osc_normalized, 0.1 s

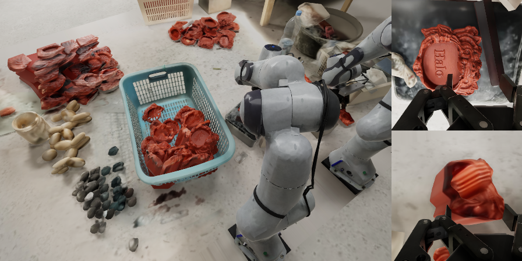R 219 -547 28, -59 0 -81, 13 99 -9, 74. L 455 -53 171, -1 0 -100, -27 96 1, 70. Camera -19 605 1035, 48 -30 -82, -53 -85 0

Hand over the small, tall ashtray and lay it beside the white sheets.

[0.000, 0.000, 0.000, 0.000, 0.000, 0.000, 0.22, 0.000, 0.000, 0.000, 0.000, 0.000, 0.000, -0.59]
